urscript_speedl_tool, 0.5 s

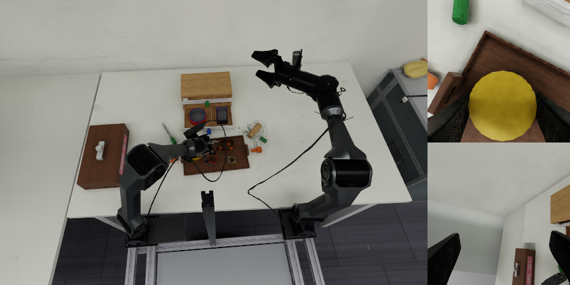R 138 552 599, -80 12 59, 28 94 19, 96. L -95 932 476, -23 92 33, 83 0 56, 69. Camera 954, -1 87 49, 100 1 0

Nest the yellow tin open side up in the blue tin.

speedl(in_tool([0.000, 0.000, 0.043, 0.00, 0.00, 0.01]), a=5) # right
rq_move(8) # right
speedl(in_tool([0.026, 0.004, -0.057, -0.02, -0.03, -0.01]), a=5) # left
rq_move(108) # left
